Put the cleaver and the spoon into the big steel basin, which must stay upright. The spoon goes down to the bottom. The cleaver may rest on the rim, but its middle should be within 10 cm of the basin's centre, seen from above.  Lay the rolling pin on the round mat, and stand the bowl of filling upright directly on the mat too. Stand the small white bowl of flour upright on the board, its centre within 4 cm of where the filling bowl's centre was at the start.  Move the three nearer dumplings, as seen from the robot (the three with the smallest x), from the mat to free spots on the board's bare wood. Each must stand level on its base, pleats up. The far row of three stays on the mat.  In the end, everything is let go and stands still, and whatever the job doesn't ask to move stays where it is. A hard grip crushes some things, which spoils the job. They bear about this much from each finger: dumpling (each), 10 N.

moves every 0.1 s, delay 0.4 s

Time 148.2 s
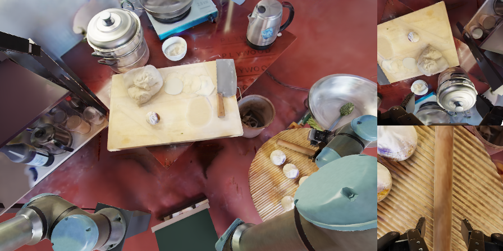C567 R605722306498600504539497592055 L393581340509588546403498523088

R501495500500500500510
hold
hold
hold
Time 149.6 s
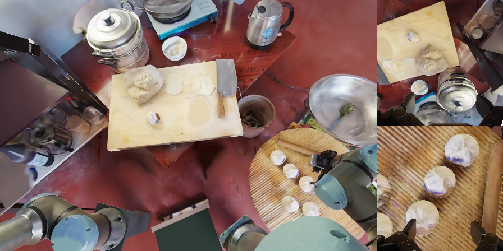C567 R593710278497600504532497595080 L393581340509588546403498523088

R486507487
R496502497
hold
hold
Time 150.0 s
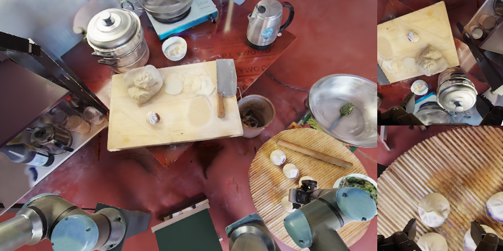C567 R575714256498600504524496597080 L393581340509588546403498523088

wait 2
R500506500
R500512500
R499516500
R499516500
R499516500
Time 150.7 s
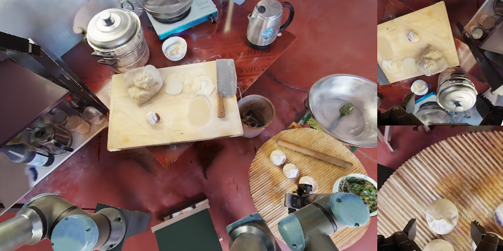C567 R573715254498600504523496597080 L393581340509588546403498523088

R500516501
R500516501
R499516501
R499510500
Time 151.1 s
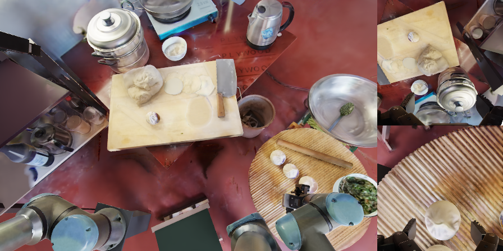C567 R573721254498600504523496597080 L393581340509588546403498523088

R499507500
R500506500
R500507500
R500505500
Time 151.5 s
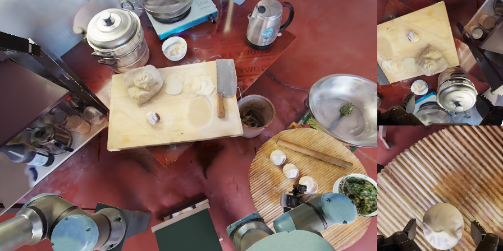C567 R573726254498600504523496597080 L393581340509588546403498523088

R500503500500500500477
R500502500500500500477
R500501500500500500479
R500500500500500500494
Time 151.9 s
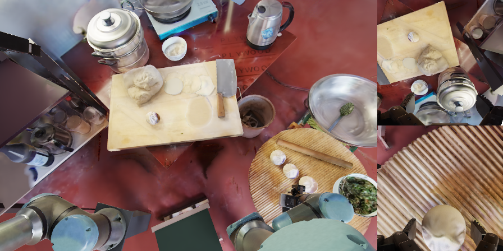C567 R573729255498600504523496597080 L393581340509588546403498523088

hold
hold
R499498500
R499495500
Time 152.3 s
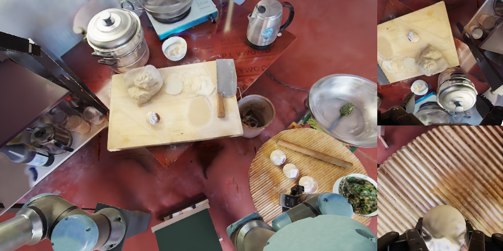C567 R573729255498600504523496597056 L393581340509588546403498523088

R500490500
R501486500
R502483501
R501483501
R501483501
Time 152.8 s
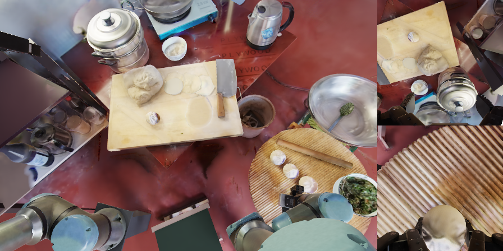C567 R572728254498600504523497597056 L393581340509588546403498523088

R501483500
R501489500
R501495500
hold
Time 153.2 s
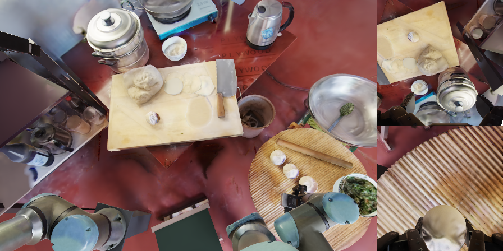C567 R572723254498600504523497597056 L393581340509588546403498523088

hold
R501499503
R502496509500496500500
R502492520500490500500
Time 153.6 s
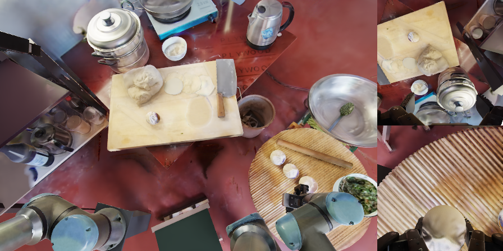C567 R572719255498600504523496597056 L393581340509588546403498523088

R501488532500483500500
R498484544500478500500
R493481554500474499500
R484479564500471499500
R473478573500468500500
R459477580500465500500
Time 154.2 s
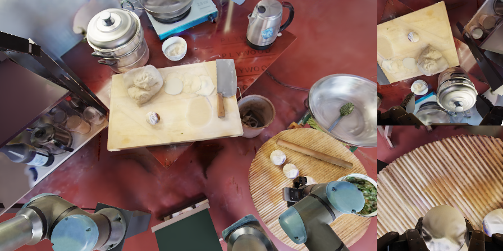C567 R573715265497600504505496600056 L393581340509588546403498523088

R443477583501463500500
R427478582501462500500
R412479577501462500500
R397480570500462500500
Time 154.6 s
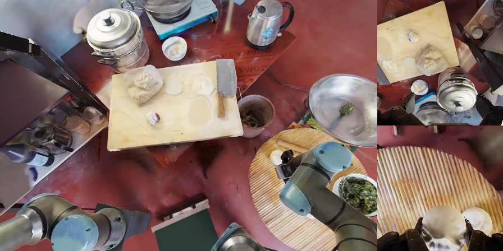C567 R566708287497600503471496596056 L393581340509588546403498523088

R385481559500462500500
R378483546500463500500
R376486532501465500500
R379488518501468500500
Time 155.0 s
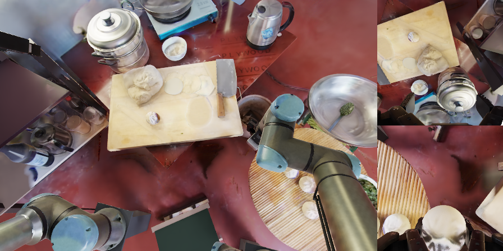C567 R539700316496600502430496571056 L393581340509588546403498523088

R386490507501472500500
R399492498500476500500
R416494493500480500500
R438496491500485500500
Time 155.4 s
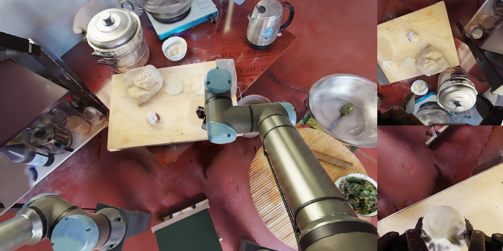C567 R495694333495600500405495532056 L393581340509588546403498523088

R462498493500491500500
R484499497500496500500
R496500500
hold
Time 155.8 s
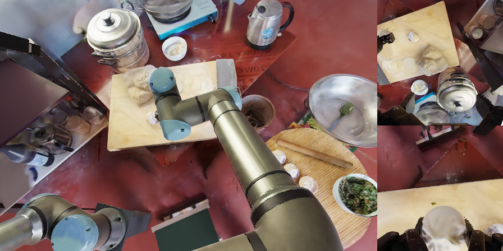C567 R459691332495600500400495503056 L393581340509588546403498523088

hold
hold
R499506500
R500511500
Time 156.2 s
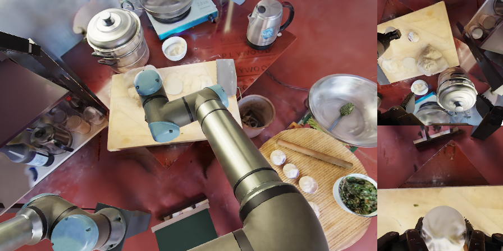C567 R453690331495600499400495497056 L393581340509588546403498523088

R500516500
R500516500
R500517500
R500517499
R501517499
R500516499
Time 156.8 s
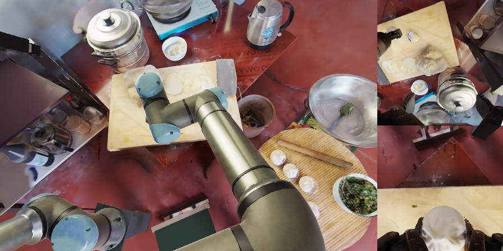C567 R452694331495600500400495497056 L393581340509588546403498523088

R500513499
R500511500
R500508499
R500506499
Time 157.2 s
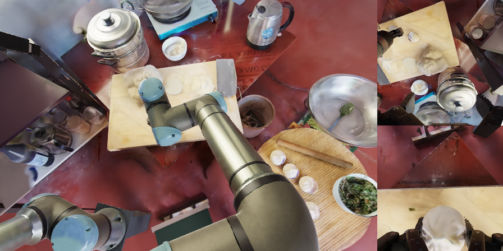C567 R452700331495600500400495497056 L393581340509588546403498523088

R501504499500500499524
R501503500500500499524
R500502500500500500522
R500500500500500500509
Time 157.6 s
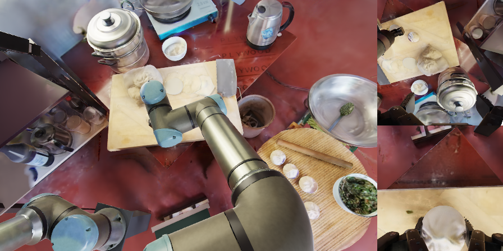C567 R452703331495600500400495497056 L393581340509588546403498523088

R500497500
R501495499
R500489500
R500485500
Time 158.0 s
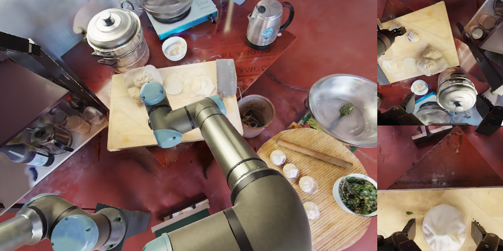C567 R452704331496600500400496497080 L393581340509588546403498523088

R500482501
R500482500
R500482501
R501482500
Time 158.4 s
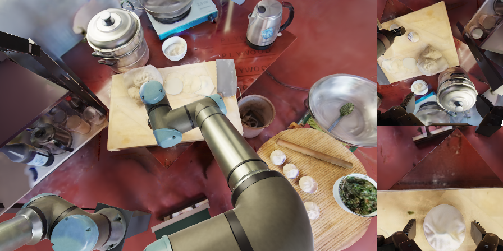C567 R453702331496600499400496497080 L393581340509588546403498523088

R501482501500500501475
R501482501500500501475
R500489501500500501477
R500495500500500500493
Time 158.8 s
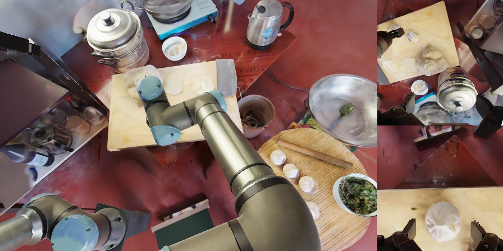C567 R453696331496600499400496497080 L393581340509588546403498523088

hold
hold
hold
R514499513
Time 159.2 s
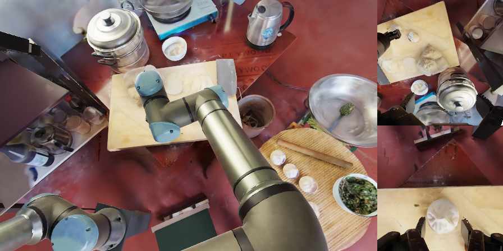C567 R453691331496600499400495497055 L393581340509588546403498523088

R552500542501501499500
R601502574502501498500
R638505585502502497500
R595504553
R586504538
R563503525500500499500
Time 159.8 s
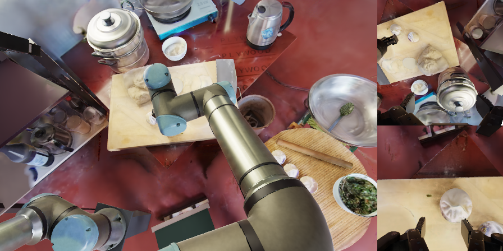C567 R464691340496600500400496497055 L393581340509588546403498523088

R554502521
R513501504
hold
hold
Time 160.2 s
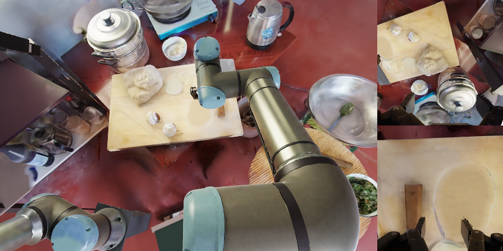C567 R501692361498600502400499498055 L393581340509588546403498523088

hold
R499506500
R499512500
R499516501
R500517501
R500516501
R500517501
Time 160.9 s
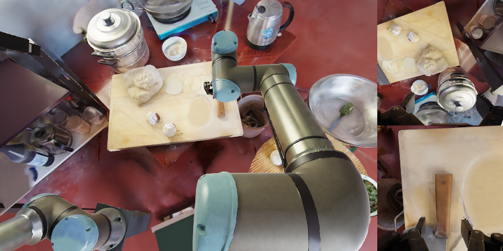C567 R510693364499600502400499499055 L393581340509588546403498523088

R499514500
R499511500
R500507500
R500506500
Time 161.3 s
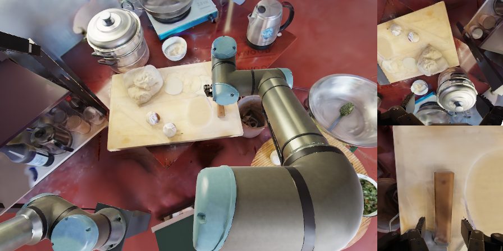C567 R509699364499600502400499499055 L393581340509588546403498523088

R500505500500500500460
R500504500500500500460
R500502500500500500460
R500501500500500500463
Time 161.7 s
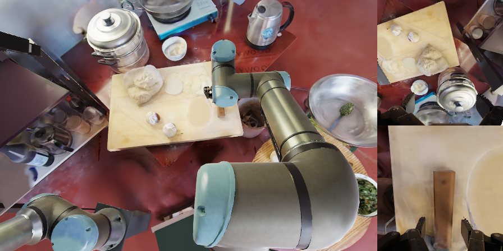C567 R509702365499600502400499499055 L393581340509588546403498523088

R500501500500500500471
R500501500500500500471
R500499500500500500471
R500496500
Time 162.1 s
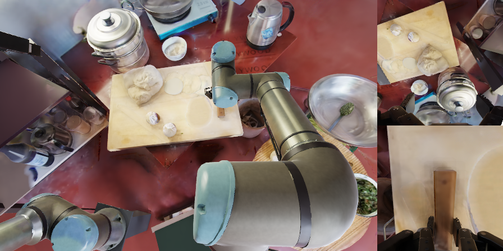C567 R509703365499600502400499499030 L393581340509588546403498523088

R500490499
R500485500
R500480501
R500481502
R500480501
R500481502
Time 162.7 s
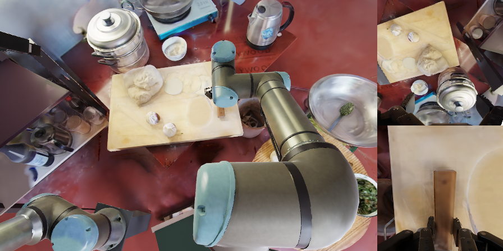C567 R509702364499600501400499499030 L393581340509588546403498523088

R500486501
R500493502
R500497501
R500498501
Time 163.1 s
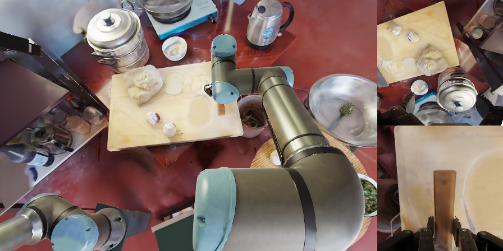C567 R509696364499600501400499499030 L393581340509588546403498523088

R500498501
R500498501
R500498501
R500498501
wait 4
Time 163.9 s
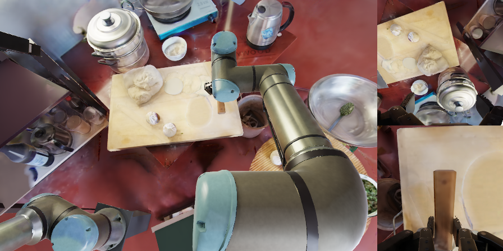C567 R509694364499600502400499499030 L393581340509588546403498523088

R509501501
R535503506500502500490
R572507510499504500490
R609511510498506500490
R636515504496508500490
R656517493496509500490
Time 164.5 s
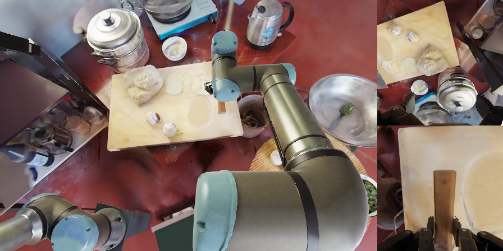C567 R511693365499600502400499499030 L393581340509588546403498523088

R603512491497506500490
R607513480497505500490
R621514468497506501490
R608512470498506501490
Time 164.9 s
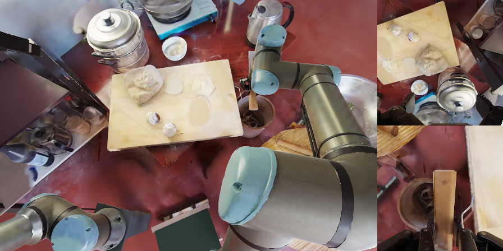C567 R559697367499600499400499509030 L393581340509588546403498523088

R596512463498506502490
R596513455498506502490
R620515439497508502490
R587512448498505502490
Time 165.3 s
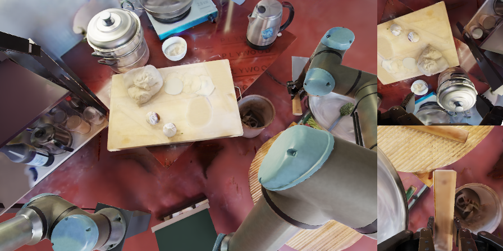C567 R596701359499600496401499515030 L393581340509588546403498523088

R554508464499503501490
R523505483
R505503496
R499502500
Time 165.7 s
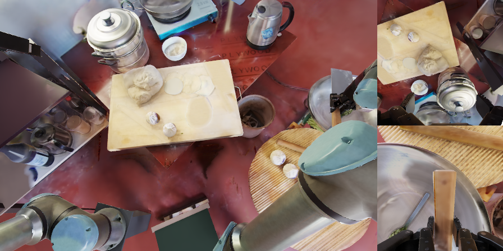C567 R636705340496600494403498524030 L393581340509588546403498523088

R499502500
R500502499
hold
hold
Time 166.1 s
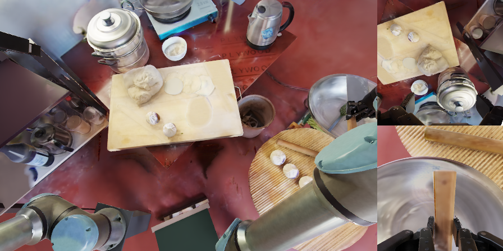C567 R641706336496600494403497525030 L393581340509588546403498523088

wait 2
R500504500
R500508500
R500511500
R500511500
R500511500
R500511500
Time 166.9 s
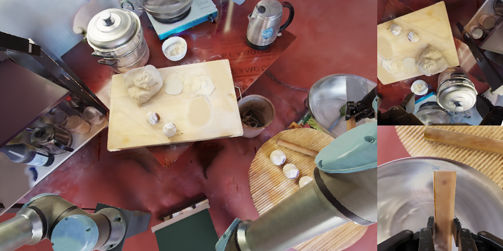C567 R641707336496600494403497524030 L393581340509588546403498523088

R500510500
R500509499
R500507499
R500505500
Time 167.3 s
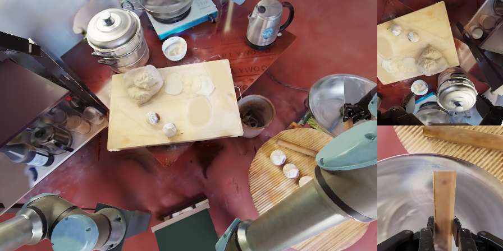C567 R641712336496600494403497524030 L393581340509588546403498523088

R500503500500500500526
R500502500500500500526
R500500500500500500526
R500500500500500500517
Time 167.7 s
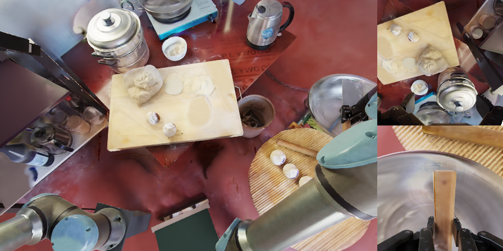C567 R641714336496600494403497524030 L393581340509588546403498523088

R500498500500500500505
R500495501
R500489501
R501484502
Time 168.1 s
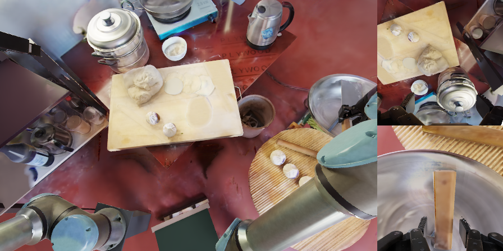C567 R641715336496600494403497524053 L393581340509588546403498523088

R501481502
R501482502
R500481502500500500525
R500482502500500500525
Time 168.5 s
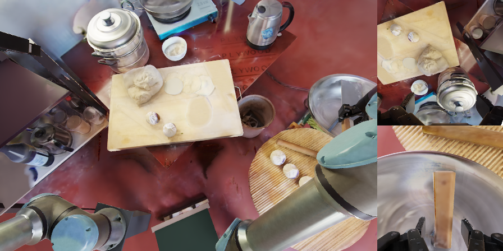C567 R641713336495600493403497525055 L393581340509588546403498523088

R500487501501500500523
R501494501501500499511
R500498501
hold
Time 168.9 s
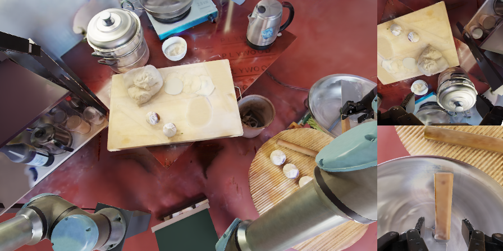C567 R642707336495600493403497525063 L393581340509588546403498523088

hold
hold
R500498497
R500495486500503500500
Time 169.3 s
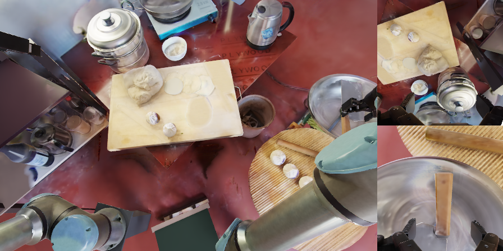C567 R642705336496600494403498525080 L393581340509588546403498523088

R500490471500507500500
R499486456501512500500
R496483443501514500500
R491483432502517499500
R484484424502519499500
R476487420502521499500
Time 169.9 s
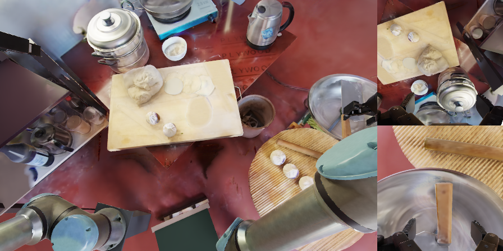C567 R642703330495600494405497530080 L393581340509588546403498523088

R469491418501522499500
R461496419501522499500
R455502422502522499500
R449507427502522499500
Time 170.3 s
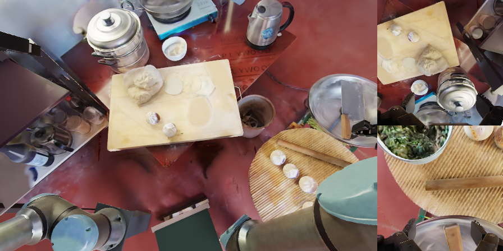C567 R637697304495600497413497550080 L393581340509588546403498523088

R447513435502522499500
R447516444501521499500
R450519453502518500500
R454519462501516500500
